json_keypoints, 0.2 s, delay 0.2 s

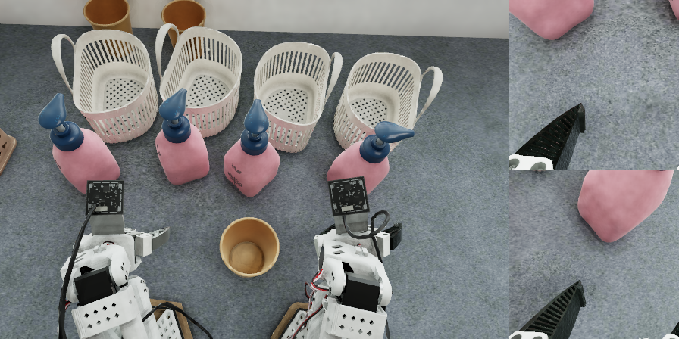R 133 -150 81, 62 -16 -77, 10 -96 28, 73. L 119 158 50, 53 20 -83, 13 -98 -16, 72. Camera -13 4 553, 43 -5 -90, 2 -100 6
{"right": {"points": [58.2, -130.4, 173.0, 128.1, -105.2, 68.0, 137.0, -193.9, 93.6]}, "left": {"points": [55.5, 133.0, 148.6, 124.7, 112.7, 42.3, 112.5, 202.4, 56.8]}}

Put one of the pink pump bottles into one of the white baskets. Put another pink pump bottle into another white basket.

{"right": {"points": [54.3, -112.1, 230.5, 137.8, -77.8, 142.2, 150.7, -153.0, 159.9]}, "left": {"points": [51.9, 135.9, 200.8, 142.9, 132.7, 113.5, 123.7, 207.0, 125.4]}}
